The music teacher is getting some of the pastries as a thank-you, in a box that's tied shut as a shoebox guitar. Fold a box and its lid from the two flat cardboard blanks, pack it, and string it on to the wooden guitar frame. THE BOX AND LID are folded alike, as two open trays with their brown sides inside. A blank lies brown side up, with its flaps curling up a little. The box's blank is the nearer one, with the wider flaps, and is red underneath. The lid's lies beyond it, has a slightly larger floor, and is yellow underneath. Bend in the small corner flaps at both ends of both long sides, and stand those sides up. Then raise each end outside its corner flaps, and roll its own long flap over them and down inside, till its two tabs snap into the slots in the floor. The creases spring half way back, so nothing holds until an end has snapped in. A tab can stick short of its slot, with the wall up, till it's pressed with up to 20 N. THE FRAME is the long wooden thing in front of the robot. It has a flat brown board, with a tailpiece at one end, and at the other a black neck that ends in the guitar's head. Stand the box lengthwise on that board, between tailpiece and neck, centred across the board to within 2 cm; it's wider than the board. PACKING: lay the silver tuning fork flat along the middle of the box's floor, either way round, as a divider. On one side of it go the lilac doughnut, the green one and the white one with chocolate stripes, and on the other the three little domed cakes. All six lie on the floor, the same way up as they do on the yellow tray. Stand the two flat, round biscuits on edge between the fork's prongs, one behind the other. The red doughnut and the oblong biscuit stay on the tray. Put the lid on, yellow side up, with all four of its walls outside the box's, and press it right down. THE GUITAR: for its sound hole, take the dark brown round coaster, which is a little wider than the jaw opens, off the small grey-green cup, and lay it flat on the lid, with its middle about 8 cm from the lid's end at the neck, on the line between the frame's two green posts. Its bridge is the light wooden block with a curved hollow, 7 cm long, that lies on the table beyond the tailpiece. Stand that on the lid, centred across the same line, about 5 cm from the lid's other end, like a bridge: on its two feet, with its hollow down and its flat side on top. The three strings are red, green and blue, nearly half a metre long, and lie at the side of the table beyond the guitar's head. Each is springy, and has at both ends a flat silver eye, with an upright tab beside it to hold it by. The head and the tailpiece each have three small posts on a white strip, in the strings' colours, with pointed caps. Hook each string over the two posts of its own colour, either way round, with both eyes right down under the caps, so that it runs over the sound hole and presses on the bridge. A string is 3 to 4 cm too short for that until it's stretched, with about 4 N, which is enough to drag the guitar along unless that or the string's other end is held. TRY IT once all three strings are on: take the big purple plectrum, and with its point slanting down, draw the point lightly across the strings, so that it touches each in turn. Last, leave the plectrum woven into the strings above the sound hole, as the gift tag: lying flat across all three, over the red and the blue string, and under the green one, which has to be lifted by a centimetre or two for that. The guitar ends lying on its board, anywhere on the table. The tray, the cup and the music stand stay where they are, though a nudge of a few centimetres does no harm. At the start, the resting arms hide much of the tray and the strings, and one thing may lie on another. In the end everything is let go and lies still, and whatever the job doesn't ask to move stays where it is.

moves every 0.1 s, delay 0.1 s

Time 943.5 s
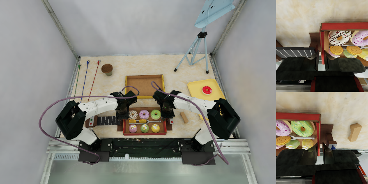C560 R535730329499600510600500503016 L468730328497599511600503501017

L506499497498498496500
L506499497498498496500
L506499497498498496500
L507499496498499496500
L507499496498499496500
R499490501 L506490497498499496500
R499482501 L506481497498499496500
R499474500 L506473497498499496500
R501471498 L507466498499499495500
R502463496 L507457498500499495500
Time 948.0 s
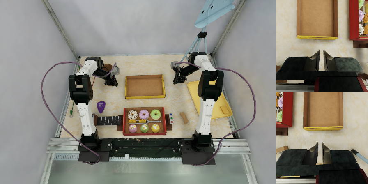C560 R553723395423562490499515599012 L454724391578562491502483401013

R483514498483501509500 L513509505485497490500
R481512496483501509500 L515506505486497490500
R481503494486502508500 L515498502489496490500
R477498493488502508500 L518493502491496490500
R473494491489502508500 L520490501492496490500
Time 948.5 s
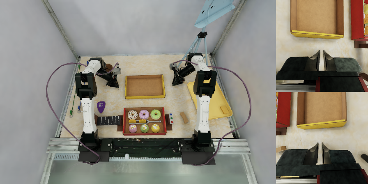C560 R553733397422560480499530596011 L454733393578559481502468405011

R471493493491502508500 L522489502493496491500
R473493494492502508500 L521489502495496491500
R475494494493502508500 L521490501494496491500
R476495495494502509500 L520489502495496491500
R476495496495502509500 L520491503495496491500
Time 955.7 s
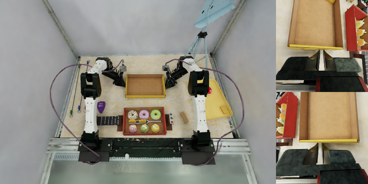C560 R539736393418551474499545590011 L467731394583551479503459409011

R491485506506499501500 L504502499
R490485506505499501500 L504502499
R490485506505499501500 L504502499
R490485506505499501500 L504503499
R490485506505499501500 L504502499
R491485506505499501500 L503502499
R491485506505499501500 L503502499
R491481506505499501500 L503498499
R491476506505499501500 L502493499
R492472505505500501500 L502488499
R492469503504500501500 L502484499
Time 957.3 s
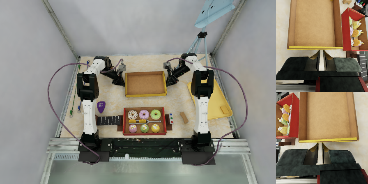C560 R539724392418555481499531595011 L467721390583553485502469405011

R490466512531499502500 L500476513530500501500
R490476516531499501500 L500485517529500502500
R491481518531499501500 L500489519529499502500
R491484520532500501500 L500492523530499501500
R491484522532500501500 L500493526531499501500
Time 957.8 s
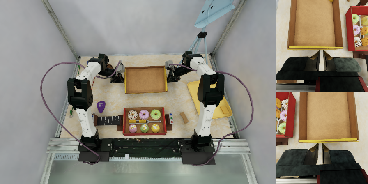C560 R540713393418558500499498600011 L468710391583555502502501400011

R490483524533499502500 L499492530532499501500
R491482528534499502500 L499491532533499501500
R491482529535499502500 L499490532534500501500
R491481529536499501500 L500489532534500501500
R491479529537499501500 L499488533535500502500
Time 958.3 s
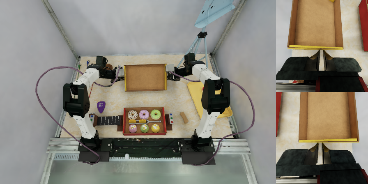C560 R539711397418555518499468595011 L467709395583552519502532405011

R491476530537499501500 L499486533536499502500
R491476529538499501500 L499486533537499502500
R491476529538499501500 L499485533537499502500
R492477528538499500500 L499484533537499501500
R491475528538498500500 L499484532536499501500
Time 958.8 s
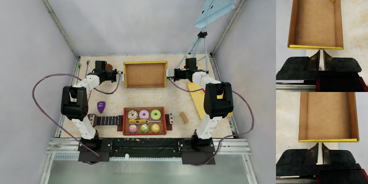C560 R540711402419546535500440580011 L467708401583544534501560420011

R491475528536498500500 L499485530534499501500
R491475526535498500500 L498486529532499501500
R491478524533498500500 L498490528531498501500
R491484521532498500500 L498496527529498501500
R491490520530498500500 L498504525527498501500
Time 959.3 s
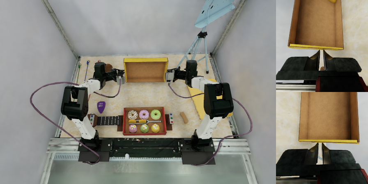C560 R540707409419534548500418557011 L468704407583530546501583444011

R491495518529498500500 L498506524526498501500
R490494517529498500500 L498504523526498501500
R490491516529497500500 L497501522527498501500
R490489515530497501500 L497500521527498501500
R490488514530497501500 L497500519527498501500
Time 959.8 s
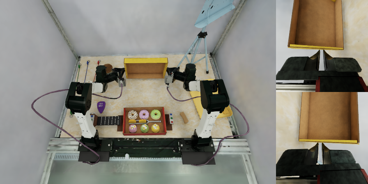C560 R540709415420522555499407536011 L468706414583519552500594466011

R490488508524497501500 L497500514521498500500
R490488505523497500500 L497499512520498500500
R490486504523497500500 L497498511520498500500
R490488504522497500500 L497500511519498500500
R491493505521497500500 L497503512519498500500
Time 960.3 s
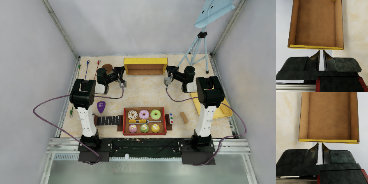C560 R540709420419510558499401516011 L468707418583508555500599485011

R491491506522497500500 L498501513520498500500
R491486506522497500500 L498496513520498500500
R491482505519497500500 L498492512517498500500
R490479502516497501500 L497489509514498500500
R490479500514497501500 L497490507511498500500
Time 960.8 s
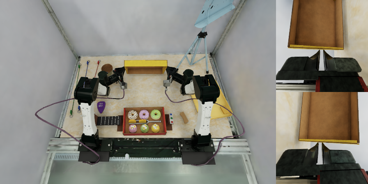C560 R540712422420504559498400504011 L468710420583501556500600498011

R490483500511497501500 L497494507508498500500
R490487500509497501500 L497497506506498500500
R490488500509497500500 L497499507506498500500
R490488500509497500500 L497499507506498500500
R490488499508497500500 L497499506505498500500
R490489499508497501500 L497499506505498500500
R490489499508497501500 L497500506505498500500
R490489499508496501500 L497500506505498500500
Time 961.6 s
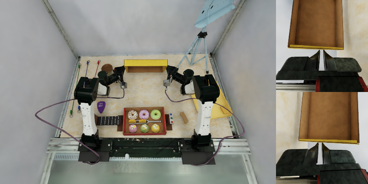C560 R540710422420501559498400500011 L468708420583499556500600502011

R490489499508497500500 L497500506505498500500
R490490499508497500500 L497500506505498500500
R490490499508497500500 L497500506505498500500
R490490499507497501500 L497500506504498500500
R490490499507496501500 L497500505503499500500
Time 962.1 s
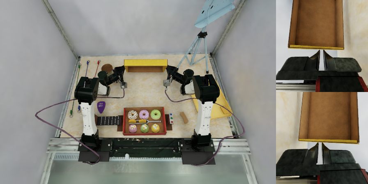C560 R540710422420501559498400499011 L468708421583498556500600504011

R490490499507497501500 L498499503
R490490499507497501500 L498498502
R490490499507497501500 L498500502
R490490499507496501500 L498501502
R490490499507497501500 L498501502
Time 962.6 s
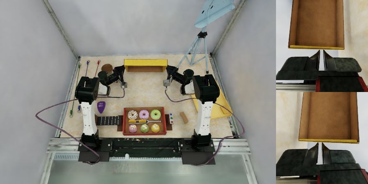C560 R540710422420501559498400499011 L468707421583497556500600506011

R490490499507497501500 L498501502
R490490499507497501500 L498501502
R490490499507497501500 L498502501
R490490499507497501500 L498502501
R491490499507497500500 L498502501
R491491498506497500500 L498502501
R491492497504497500500 L498502501
R492495497503497500500 L499502501
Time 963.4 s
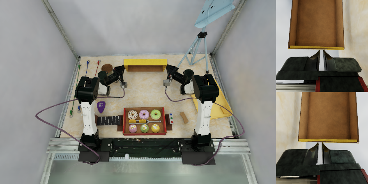C560 R540709423420498559499400495011 L467707421583496556500600506011

R493496497502497500500 L499502501
R493496497502497500500 L499502501
R493496497502497500500 L499502501
R493497497502497500500
R493497497502497500500
R493497498502497500500
R493497498
R493498498
R494498497
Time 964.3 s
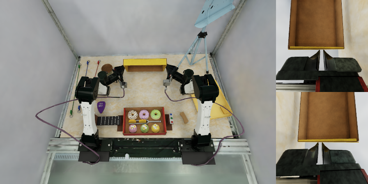C560 R539708423419497559499400494011 L467708421582497557500600506011

R494498497
R494498497
R494498497
R494498497
R494498497
R494498497
R495499498
R495499498
R497500499 L502500499
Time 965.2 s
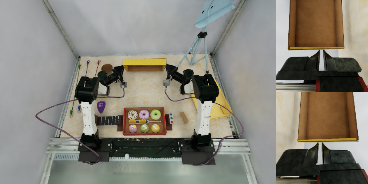C560 R538707422418497558499400493011 L466708422582497557500600506011

R497500499 L503500499
R497501499 L502501499
R498508499 L503507498
R499515500 L503514498
R499521500 L504520497
R500523500 L504521496
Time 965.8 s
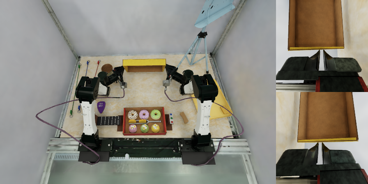C560 R538710422418497558499400493011 L466711422582498558500600505011

R501520500500500500495 L505517496502501500495
R501517500501500500495 L505513496503501500495
R502517500501500500492 L506510494502501500492
R503517500 L506509492500501500500
R503513493493500500500 L506507487493501500500
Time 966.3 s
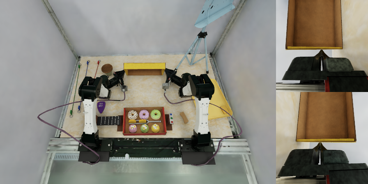C560 R538718422418497557499400493000 L466720421581499558499600503000

R503514486483500500500 L506509480485501500500
R503516480475500500500 L507511474479502500500
R504514477470501500500 L507509473474502499500
R504513478468502501500 L508508474472502499500
R504516478466502501500 L508512474470502499500
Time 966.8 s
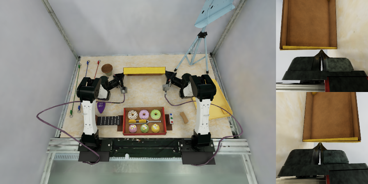C560 R538721418417506555498400507000 L466722416581508558499599488000

R504521477464502501500 L508517473468502499500
R504525475463502500500 L508522471466502499500
R504529475462502500500 L508526471464503499500
R504531474461502500500 L508528471463503499500
R504528479468503500500 L508525474470503499500
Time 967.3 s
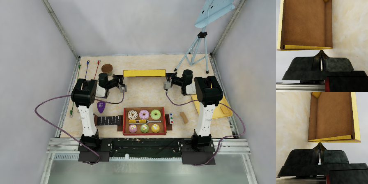C560 R538723413417522551498407537000 L466724412580524555500592460000

R505523483472503500500 L508518478475503498500
R505513488477503500500 L508508483480503498500
R505506491480502500500 L509500487483503497500
R505501493482502501500 L509495489484503497500
R504500492481502501500 L508494488483503497500
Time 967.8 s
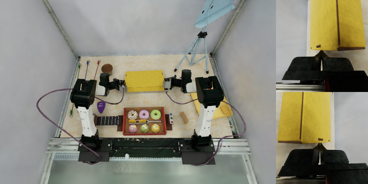C560 R538731409417536543498421561000 L466734407580538547501577436000

R504502490479502501500 L508496487481504497500
R504502489477502501500 L508496486481504497500
R504500489482502501500 L508494486485504496500
R504499489487502501500 L509493485489504496500
R504499489491502501500 L509492486493504496500
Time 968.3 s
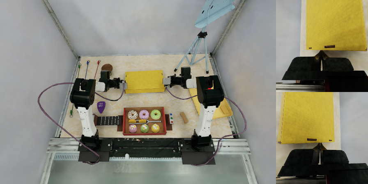C560 R538733408418543537498433574000 L466736407579546540501565424000

R505496492493502501500 L509489488496504496500
R505494494495502501500 L509487491498504495500
R505493495496501501500 L509485492499504495500
R505492496497501501500 L509485492499504495500
R505492497497502501500 L509485492499504496500
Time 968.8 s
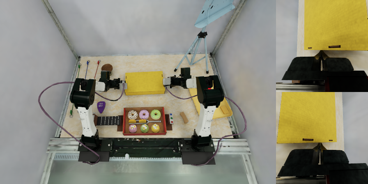C560 R538735406418545535498437577000 L466737405579548538501561421000

R504491498 L509485492499504496500
R504491498 L509485493499504496500
R504491498 L509485493500504496500
R505491498 L509484493500504496500
R504491498 L509484493500504496500
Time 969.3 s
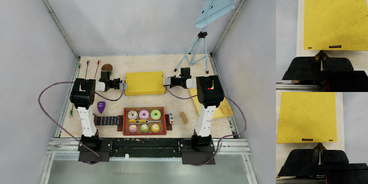C560 R538735406418545534498437578000 L466737405579548538501561421000

R504491498 L509484493500504496500
R505491498 L509484494500504495500
R505491498 L509484493500504496500
R505491498 L509484493500504496500
R504491498 L509484493500504496500
R504491498 L509484493500504496500
R504491499 L509484494500504496500
R504491499 L508485494500504496500
R504491499 L508487495501504496500
R506492500 L506491496501504496500
R508494500 L504493497501504496500
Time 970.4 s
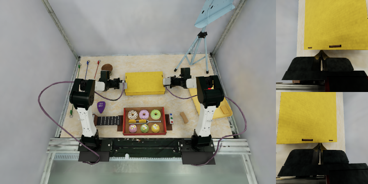C560 R538735406418546534498438579000 L466736405579548537501560420000

R509495500 L501495497501504496500
R511496500 L499496498501504496500
R512498500 L496498499501503496500
R513499500 L494500500501503497500
R512499500 L491503501501502498500
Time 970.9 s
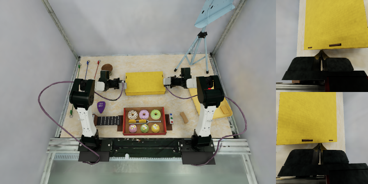C560 R538735406418546534499438579000 L466735404581546536501560420000

R512499501 L489505502
R512499501 L487508503
R512500501 L485511503
R513500502 L486512502
R514500503 L487514501
